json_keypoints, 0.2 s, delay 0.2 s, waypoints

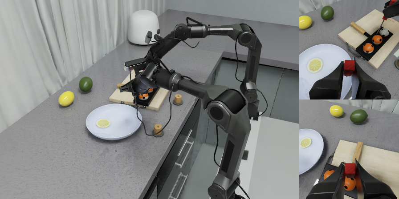R 442 -119 163, 65 30 -70, 36 -93 -7, 13. L 391 84 162, 54 -51 -68, -69 -72 -1, 13. Camera -17 925 747, 32 -77 -56, -92 -38 0
{"right": {"points": [363.5, -155.3, 246.6, 436.0, -103.9, 164.2, 447.7, -134.6, 162.0]}, "left": {"points": [326.3, 145.2, 243.0, 379.1, 72.5, 161.7, 402.2, 96.4, 162.1]}}

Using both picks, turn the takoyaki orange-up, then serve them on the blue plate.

{"right": {"points": [347.2, -145.0, 252.8, 426.8, -99.3, 175.0, 434.2, -117.9, 174.1]}, "left": {"points": [325.9, 146.0, 242.4, 383.3, 77.5, 161.7, 397.2, 91.9, 161.8]}}
